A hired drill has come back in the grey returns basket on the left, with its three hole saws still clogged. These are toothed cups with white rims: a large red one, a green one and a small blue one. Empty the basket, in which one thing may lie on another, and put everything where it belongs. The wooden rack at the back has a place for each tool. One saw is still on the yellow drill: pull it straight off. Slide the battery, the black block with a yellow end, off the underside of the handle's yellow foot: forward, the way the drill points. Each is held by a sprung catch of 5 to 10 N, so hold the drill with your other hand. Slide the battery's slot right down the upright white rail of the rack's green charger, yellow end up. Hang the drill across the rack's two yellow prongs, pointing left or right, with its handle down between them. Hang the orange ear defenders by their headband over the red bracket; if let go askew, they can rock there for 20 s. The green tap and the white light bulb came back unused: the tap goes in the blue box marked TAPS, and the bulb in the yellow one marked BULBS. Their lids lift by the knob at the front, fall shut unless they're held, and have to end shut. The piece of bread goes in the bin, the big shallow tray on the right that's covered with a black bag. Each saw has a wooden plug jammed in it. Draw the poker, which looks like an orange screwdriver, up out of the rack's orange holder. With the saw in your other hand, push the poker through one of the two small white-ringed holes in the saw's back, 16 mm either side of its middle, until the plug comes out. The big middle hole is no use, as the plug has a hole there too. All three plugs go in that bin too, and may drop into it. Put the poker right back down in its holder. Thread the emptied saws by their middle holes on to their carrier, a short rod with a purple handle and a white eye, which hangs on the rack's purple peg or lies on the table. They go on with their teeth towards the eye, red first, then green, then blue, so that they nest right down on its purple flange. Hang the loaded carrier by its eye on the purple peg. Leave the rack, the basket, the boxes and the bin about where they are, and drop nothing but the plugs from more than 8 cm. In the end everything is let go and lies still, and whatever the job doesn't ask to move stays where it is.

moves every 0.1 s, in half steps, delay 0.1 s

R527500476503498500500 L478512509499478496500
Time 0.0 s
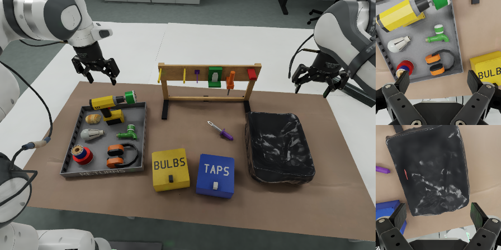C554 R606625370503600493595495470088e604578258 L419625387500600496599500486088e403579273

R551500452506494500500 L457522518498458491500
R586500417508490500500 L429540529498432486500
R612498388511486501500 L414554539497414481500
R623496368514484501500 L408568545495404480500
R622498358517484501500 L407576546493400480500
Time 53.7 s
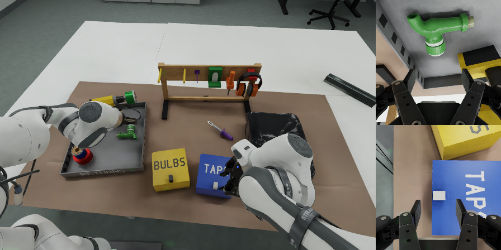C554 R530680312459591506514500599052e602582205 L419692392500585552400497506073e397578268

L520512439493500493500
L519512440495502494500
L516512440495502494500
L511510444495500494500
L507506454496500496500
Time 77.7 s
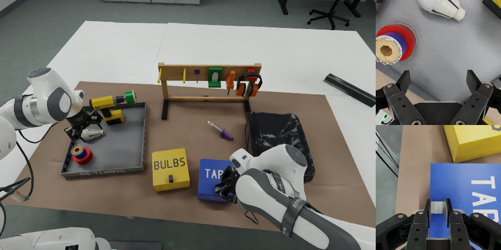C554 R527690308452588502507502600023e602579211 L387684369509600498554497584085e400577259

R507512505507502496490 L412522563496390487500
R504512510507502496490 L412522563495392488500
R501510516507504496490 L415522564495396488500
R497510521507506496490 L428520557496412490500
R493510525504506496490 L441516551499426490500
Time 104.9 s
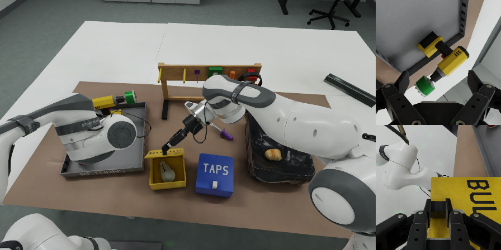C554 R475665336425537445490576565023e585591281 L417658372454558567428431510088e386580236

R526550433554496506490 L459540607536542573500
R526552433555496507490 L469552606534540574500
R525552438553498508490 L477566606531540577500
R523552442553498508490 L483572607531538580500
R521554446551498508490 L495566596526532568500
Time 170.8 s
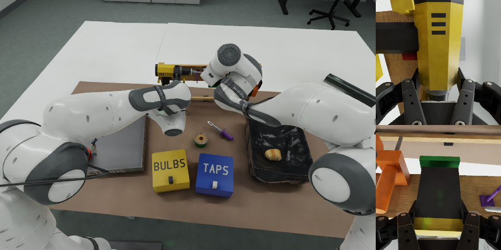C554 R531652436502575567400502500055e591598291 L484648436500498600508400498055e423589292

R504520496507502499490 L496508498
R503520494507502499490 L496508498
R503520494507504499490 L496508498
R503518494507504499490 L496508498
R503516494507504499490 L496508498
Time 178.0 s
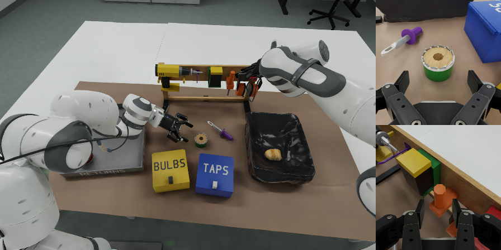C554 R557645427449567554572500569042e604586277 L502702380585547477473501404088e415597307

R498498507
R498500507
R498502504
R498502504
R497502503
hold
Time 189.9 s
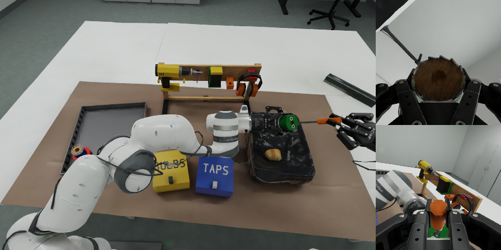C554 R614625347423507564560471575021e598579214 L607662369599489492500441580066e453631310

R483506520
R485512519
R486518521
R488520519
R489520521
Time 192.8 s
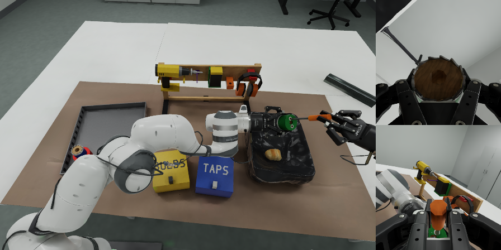C554 R611629353423505564560470574021e600577218 L607663370599489492500440580066e453631311

R499486484503502500490 L503494497
R497486481 L501496499
R495488483
R495490483
R497494484
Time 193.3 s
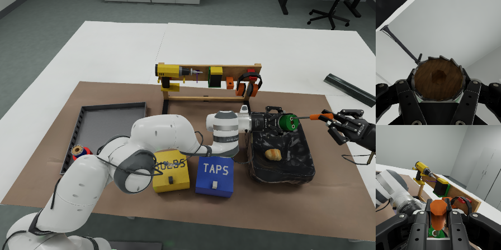C554 R611627353424504564560469573021e600578218 L607662369599489492500441580066e453631310

R497494484
R495498486 L500504503
R495502488 L498506504
R493504493 L497506506
R492508497 L497506506
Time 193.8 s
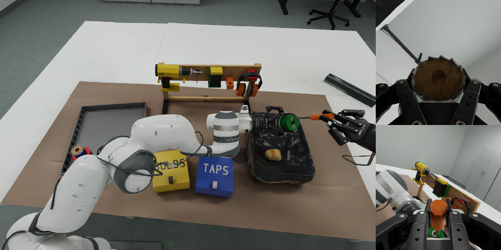C554 R611627352424504565561468573021e600578217 L607661369599488492500441580066e454631310

R492510500 L497506506
R492512500 L497504508
R491514502 L498504507
R491516505 L498502507
R491516505 L497502506
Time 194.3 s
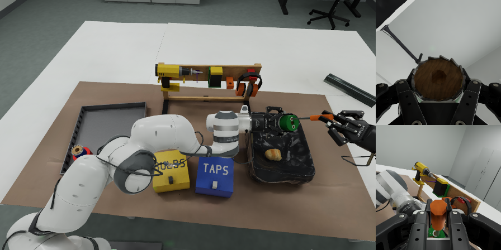C554 R611628352424504565561469573021e600578217 L607662369599489492500440580066e453631310

R493516507 L498500504
R494514505
R494512505
R494512505
R494512505
R494512505
R497512506
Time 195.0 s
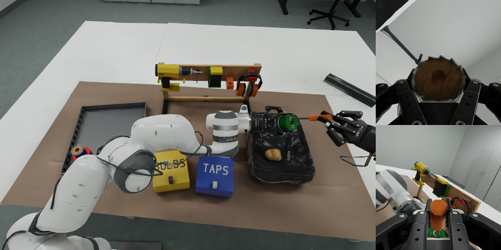C554 R611628352424503565561468572021e600578217 L607662370599489492500440580066e453631310

R498510504
R498510504 L503496497
R500506503 L503494497
R499506501 L504494496
R499504501 L504492496
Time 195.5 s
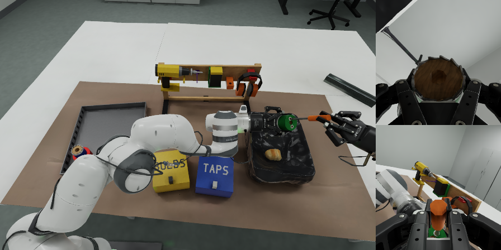C554 R610629353424503565561469573021e600578217 L606663370599489493500441581066e453631311

R499504501 L504492496
R498506504 L504492496
R497508506 L504492496
R495512507 L504494496
R494514508 L504494496
R494518511 L504494496
R492520512 L504494496
R491524514 L506494495
R489526515 L506492492
R488530516 L508492490
R486532518 L508490488
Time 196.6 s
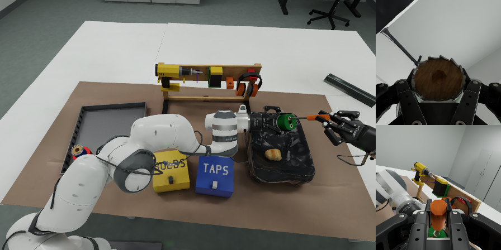C554 R610629353424502565562469572021e600577218 L606663371599490494499441581066e453631311

R486532518 L509490486
R488536519 L509488483
R486538521 L511484482502504496490
R486540521 L512482481502506496490
R485542522 L512480478502506496490
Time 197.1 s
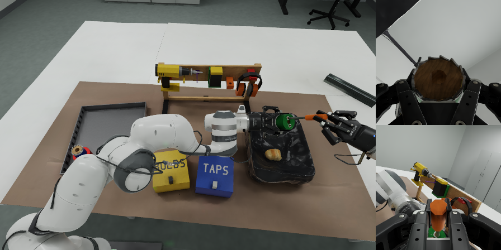C554 R609631355424501565562469572021e601577220 L605665372599491494499441581066e453631311

R486544523 L514478477502506496490
R486546523 L515476475502506496490
R486548523496500496490 L516472472503506494490
R485550525496500496490 L517470471502506493490
R486550523495500494490 L517466471502508493490
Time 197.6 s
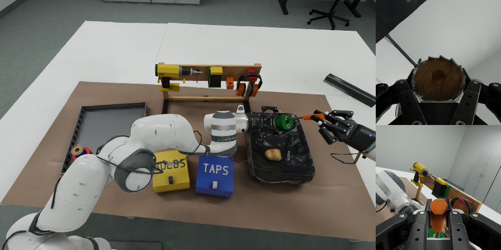C554 R608632356424500565562469572021e602577221 L605666373600492495499441581066e453631311

R500500500500500500490 L517464468502508493490
R500500500 L519462467502508493490
L519462467503508492490
L517464468503508494490
R500506500 L516466470503508494490
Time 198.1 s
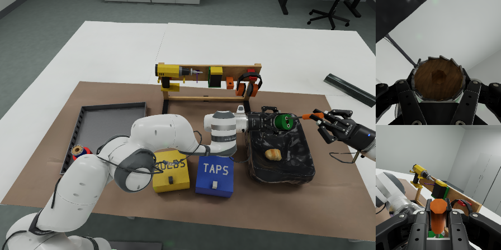C554 R607631356424499565562468572021e602577222 L605666373600491495499442581066e453632311

R500508500 L516466470503508494490
R500508500 L516468470503508494490
R501504499 L516468470503508494490
R503502497 L516468470503508494490
R505498493 L516468470503508494490
R506494492 L516468470503508494490
R508494488499500501490 L516470470503508494490
R511492485499498501490 L514472471503508494490
R512494481498498504490 L513476472502508496490
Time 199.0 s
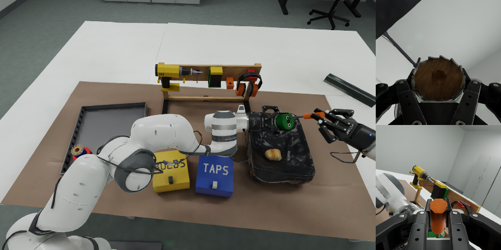C554 R608629356424497565562468571021e602577221 L606665373599490495498442581066e453631311

R512494478498496504490 L511480474503506497490
R512494478498496504490 L510484475503506497490
R513494475498494504490 L510488478503506497490
R513494475498494504490 L507490481
R513496475498494504490 L505494485
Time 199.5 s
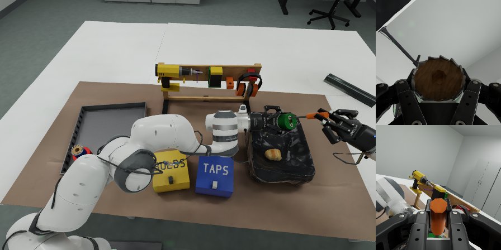C554 R609627354424493564563468571021e602577221 L607662371599488493498442581066e453631311

R511498477500494503490 L504498486
R510498478499494501490 L502502490
R508500479497494500490 L500504494
R507502483497494500490 L499504496
R507504483496494498490 L499504499
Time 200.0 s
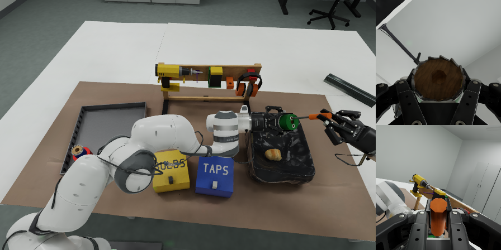C554 R610626353424491564563469571021e603577220 L607661369599487492499441581066e454631311

R505504485496494498490 L497504500
R505506485496494498490 L497504500
R505508488496494498490 L497504500
R503510489496494498490
R503512492497494497490
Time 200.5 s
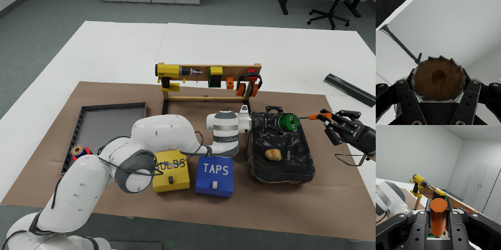C554 R610627353424491564563469571021e603577221 L607662369599488492500440580066e454631311

R502514493497494497490
R503516494497496497490
R503516497
R501518499 L500496500
R501518499 L500494500
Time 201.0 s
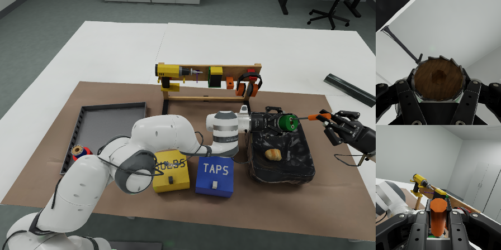C554 R610627353423491564563470571021e603577221 L607663369599489492500440580066e454631311

R503518500 L500494500
R503518500 L500494500
R503518500 L500494500
R503518500 L500494500
R503518500 L501494499
R503516500 L501494499
R503516500 L501494499
R503516500 L501494499
R503516500 L501492499
R504514499 L501492499
R503510497 L501494499
R504504496 L501494499
R505500493499500499490 L501494499
R506496492 L501494499
R506492489501498501490 L501494499
R506492486504498504490 L501494499
R508492485505496506490 L501494499
R506494486505496506490
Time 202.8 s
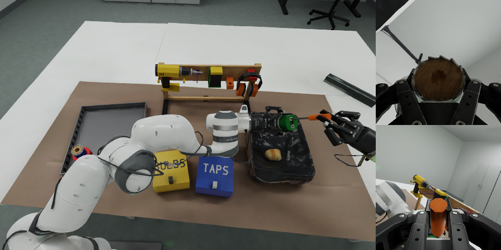C554 R610627352423489563563469571021e603577222 L607662369599488491500440580066e454631311

R506498489504496504490
R503502492 L499508501
R502502493 L497508503
R500504494 L498508504
R500504497 L498506504
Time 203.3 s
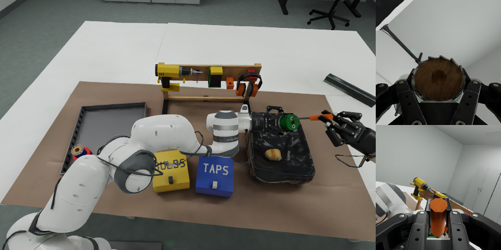C554 R611626352423487562563469571021e604577222 L607661369599488491500440580066e454631310

R499506499 L498506504
R499508501 L498504504
R499510501 L498504504
R498512504
R498512504
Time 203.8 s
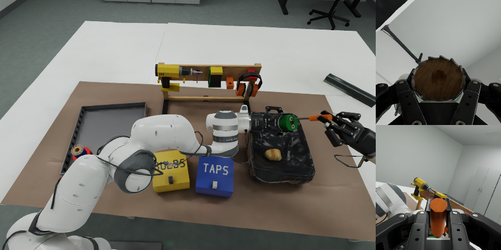C554 R610627352423487562563469571021e604577223 L607662369599488491500440580066e453631311

R498514507
R498512507
R498514507 L503496500
R500512506 L504496499
R498512504 L503496497
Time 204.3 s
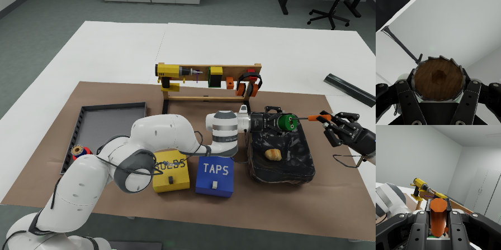C554 R610628352423486562563469571021e605576224 L607663370599489492500440580066e453631311

R498512504 L503494497
R498510504 L503494497
R498510504 L503494497
R498510504 L503494497
R498510504 L503494497
R498510504 L503494497
R498512507 L503494497
R497514508 L503494497
R495518510 L504494496
R494520511 L504494496
R494522514 L504494496
R494524514 L506494495
R492526515 L506492492
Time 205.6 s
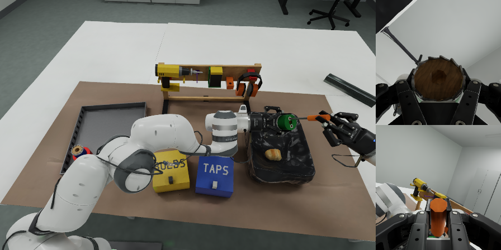C554 R610629353423485562563469571021e605576225 L606663371599489492500441580066e453631311

R491528517497500497490 L508490490
R489530518 L509488489
R488532519 L509486486
R488534519 L511484485
R488536522 L511484482
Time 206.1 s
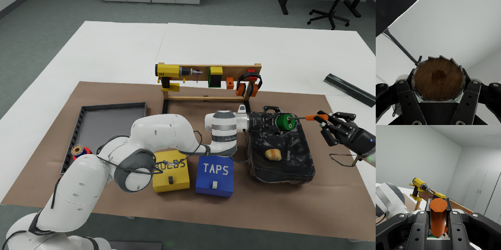C554 R609630354423485562564469571021e606576227 L605664372599490493499441581066e453631311

R488540522 L512482481
R488540522 L514480479
R486542523 L514478477
R485544525 L515474475502504496490
R485544525496498496490 L516472472502506496490
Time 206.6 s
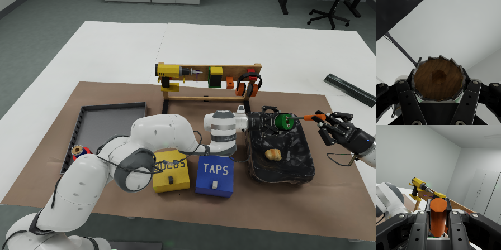C554 R609631355424484562564469570021e606576229 L605666373599491494499441581066e453632312

R486546526496498496490 L517470471502506496490
R484550528496498496490 L517466468502506493490
R486548526495498494490 L519464467502506493490
R486550526495498494490 L520462466502508493490
R486550526495498494490 L520460463502508493490
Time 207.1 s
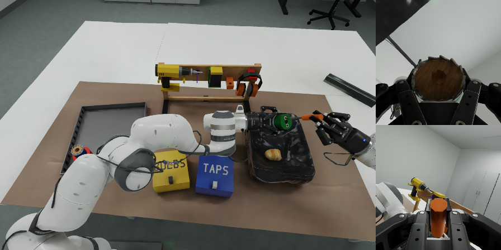C554 R608633356424483562564469570021e607576230 L604667374600492495499442581066e453632312

R486548526495498494490 L522458461503508492490
R487546525493498495490 L522456461503508492490
R488546522492498494490 L523454460503508492490
R488544522493498493490 L523454460503508492490
R488544522493498493490 L523452460503508492490
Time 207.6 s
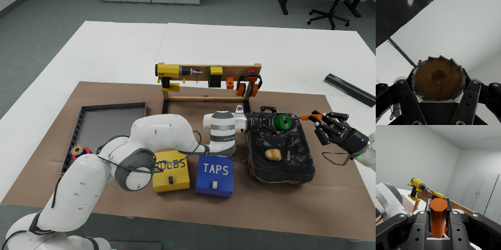C554 R607633357424482562564469570021e607576231 L604668374600492495499442581066e453632312

R489544521493498493490 L523452460503508492490
R489544521493498493490 L523452460503508492490
R489544521493498493490 L523452460503508492490
R490542519493498493490 L523452460503508492490
R492538518493498493490 L523452460503508492490
R492534515495498494490 L523452460503508492490
R495528512495498494490 L523452460503508492490
R495524510495498494490 L523452460503508492490
R498518507496500496490 L523452460503508492490
R498514504 L523452460503508492490
R501510501 L523454460503508492490
R503506500497500497490 L523454460503508492490
R504502496 L522454461503508492490
R506500495 L520456463503508492490
R507498493 L520456466503508492490
R508496490496500498490 L519458467505508493490
R511494488 L519460467505508493490
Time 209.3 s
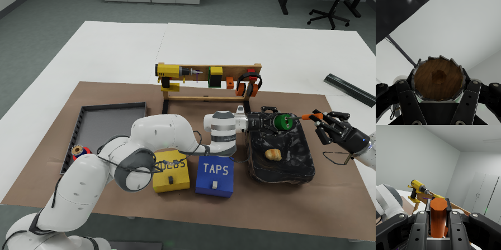C554 R607631356424481562564468570021e607576230 L605666373599491495499442581066e453632312

R511494485 L517464468503508494490
R511492482494498500490 L517468468503506494490
R511492479 L516470470504506496490
R511490477 L514474471504506496490
R511490474496496498490 L511476474504506496490
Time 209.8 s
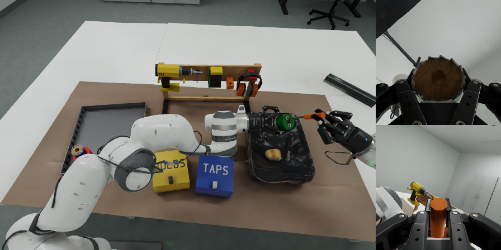C554 R608629356424480562565469569021e607576229 L606665372599490494499442581066e453632312

R511488471496496498490 L511478477504506496490
R511486471496496498490 L510480478503504497490
R511486471496496498490 L508484482
R511486471494496497490 L507486483
R510486469494496497490 L506488486
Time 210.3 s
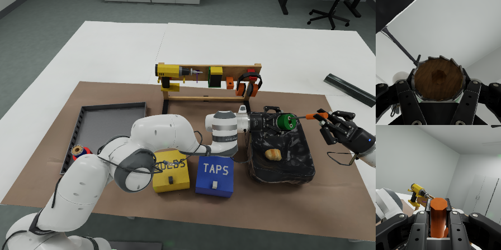C554 R609628354424479561564469570021e607576228 L606663371599489493499442582066e453632311

R510488472494496497490 L505488488
R507490475496496498490 L505490490
R507492478496496498490 L502494493
R505496479494496497490 L500498494
R504498480494496497490 L500498494
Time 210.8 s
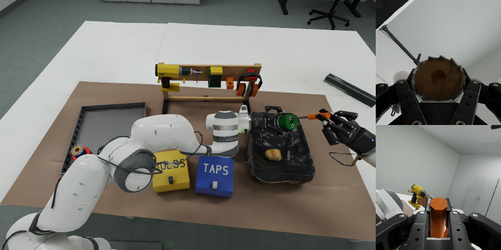C554 R609627353423479561564469570021e606576227 L607663370599489493499442581066e453631311

R504502483494496497490 L500498494
R502504485494496497490 L500498494
R502506487494496497490 L500498494
R501510489494496497490 L500498494
R502512490494496497490 L500498494
R502516493494496497490 L500498494
R500518494494496497490 L500498494
R502520496494496497490 L500498494
R502520496494496497490 L500498494
R502520496494496497490 L502498496
R502520496494496497490 L502496496
R502518496494496497490 L502496496
R502518496494496497490 L502496496
R502518496494496497490 L502496496
R502518496494496497490 L502496496
R502518496494496497490 L502494496
R502518496494496497490 L502494496
R502514496496496498490 L502494496
R503510494 L502494496
R503504494496498498490 L502494496
R505498493499500499490 L502494496
R503494489500500500490 L502494496
R505492485501500501490 L502494496
R505492482504498502490 L500494497
R505494479507498505490 L500496497
R504494480506498503490
R504498483
R502500487
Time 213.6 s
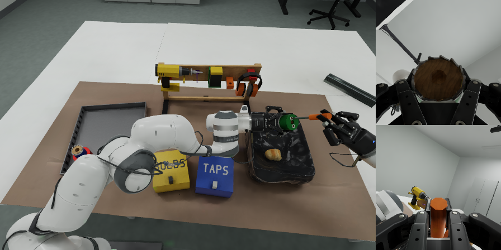C554 R610626352424477560564468569021e607576227 L607662369599488492500441581066e453631311

R502498487 L499504501
R502500490
R500502492
R500504494
R500508497
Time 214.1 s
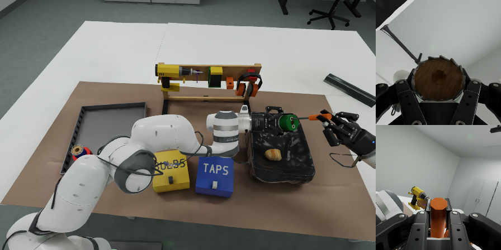C554 R610626352424477560564468569021e607576227 L607662369599488492500441581066e454631311

R499510499
R500512500
R500512503
R500512503
R500512503 L500496500
